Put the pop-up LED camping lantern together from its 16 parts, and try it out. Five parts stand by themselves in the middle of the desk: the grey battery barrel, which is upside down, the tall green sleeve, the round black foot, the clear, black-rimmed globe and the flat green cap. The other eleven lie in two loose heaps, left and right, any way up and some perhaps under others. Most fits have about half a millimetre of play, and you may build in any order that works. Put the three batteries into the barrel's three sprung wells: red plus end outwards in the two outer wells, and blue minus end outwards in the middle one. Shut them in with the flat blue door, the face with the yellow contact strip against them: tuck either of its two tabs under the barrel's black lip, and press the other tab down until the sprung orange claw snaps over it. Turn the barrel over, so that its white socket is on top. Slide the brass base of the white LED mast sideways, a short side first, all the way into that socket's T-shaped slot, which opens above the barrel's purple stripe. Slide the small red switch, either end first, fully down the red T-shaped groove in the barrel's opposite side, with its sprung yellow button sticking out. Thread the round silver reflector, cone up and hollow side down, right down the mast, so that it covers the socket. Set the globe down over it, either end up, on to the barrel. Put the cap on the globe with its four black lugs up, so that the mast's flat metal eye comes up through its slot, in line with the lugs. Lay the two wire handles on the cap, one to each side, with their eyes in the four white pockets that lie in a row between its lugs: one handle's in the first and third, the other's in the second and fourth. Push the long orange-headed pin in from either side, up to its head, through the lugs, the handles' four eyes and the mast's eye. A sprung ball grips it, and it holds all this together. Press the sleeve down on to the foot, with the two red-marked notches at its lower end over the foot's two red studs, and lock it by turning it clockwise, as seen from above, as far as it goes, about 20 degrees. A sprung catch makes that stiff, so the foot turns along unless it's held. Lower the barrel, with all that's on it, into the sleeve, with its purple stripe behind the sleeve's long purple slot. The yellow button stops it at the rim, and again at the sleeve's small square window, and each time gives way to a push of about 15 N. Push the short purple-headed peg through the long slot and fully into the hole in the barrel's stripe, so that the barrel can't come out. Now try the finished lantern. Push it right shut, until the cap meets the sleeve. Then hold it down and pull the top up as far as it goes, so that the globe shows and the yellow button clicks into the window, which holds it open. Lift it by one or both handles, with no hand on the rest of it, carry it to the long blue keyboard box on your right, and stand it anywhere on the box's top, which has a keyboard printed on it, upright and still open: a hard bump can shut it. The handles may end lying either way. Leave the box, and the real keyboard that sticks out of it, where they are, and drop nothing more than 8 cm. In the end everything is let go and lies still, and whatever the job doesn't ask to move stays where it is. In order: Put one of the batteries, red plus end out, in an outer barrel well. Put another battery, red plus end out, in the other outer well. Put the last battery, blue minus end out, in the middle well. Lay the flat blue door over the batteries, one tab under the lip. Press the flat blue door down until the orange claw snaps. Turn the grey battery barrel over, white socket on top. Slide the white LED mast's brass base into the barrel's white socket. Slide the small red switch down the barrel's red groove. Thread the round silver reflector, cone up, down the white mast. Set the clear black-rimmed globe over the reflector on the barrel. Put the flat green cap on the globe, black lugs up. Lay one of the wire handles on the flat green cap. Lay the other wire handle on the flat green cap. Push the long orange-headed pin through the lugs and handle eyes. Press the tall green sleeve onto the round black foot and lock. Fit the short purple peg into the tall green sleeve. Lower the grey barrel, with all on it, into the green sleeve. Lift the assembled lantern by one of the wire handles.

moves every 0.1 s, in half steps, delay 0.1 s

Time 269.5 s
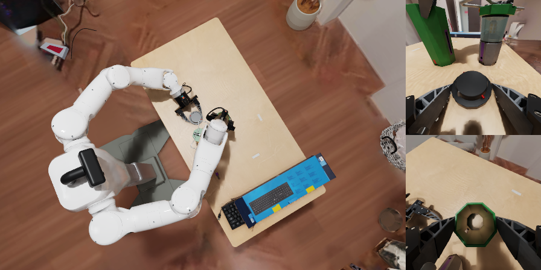C581 R528824322520586546592500460068e489741224 L492851326557545431423500437078e404765351

hold
R492470507500492500490
R484438514500484500490
R473436531503474499490
R464458540503466499490
R456480538501462498490
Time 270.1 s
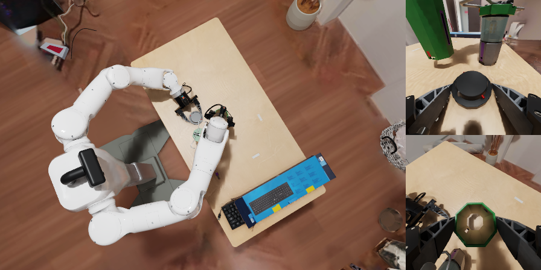C581 R524816325513586549596501473068e489736225 L492851326557545431423500437078e404764351

R460482536501462498490
R464484527501464498490
R464486522501464498490
R463490515501462498490
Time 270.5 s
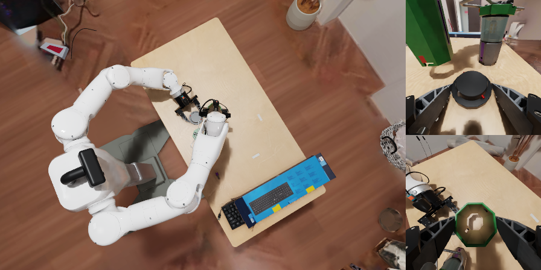C581 R515813331499586551600501500068e487733230 L492851326557545431423500437078e404764351

R464492513501462498490
R465494507501462498490
R463496506501464498490
R462496501500464500490
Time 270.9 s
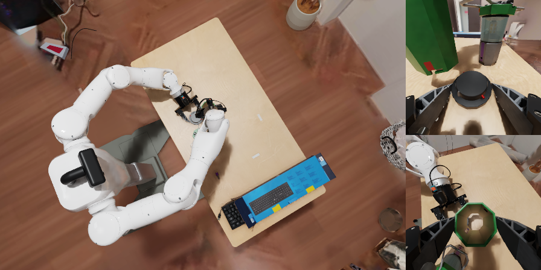C581 R507813333486586549596500527068e485732234 L492851326557545431423500437078e404764351

R458496499500462500490
R455498491501464498490
R453498487501470498490
R463498488500480500490
